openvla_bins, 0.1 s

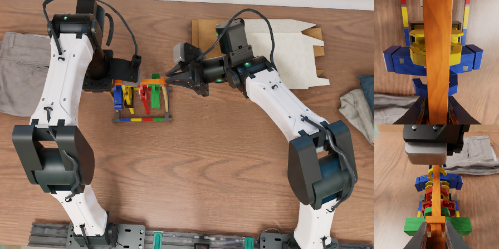R -41 -115 795, -93 13 35, -1 -95 32, 16. L -209 -102 826, -2 31 95, 1 95 -31, 18. Camera 921, 0 -30 -96

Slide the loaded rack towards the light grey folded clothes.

126 128 128 128 128 128 0 128 128 128 128 128 128 0
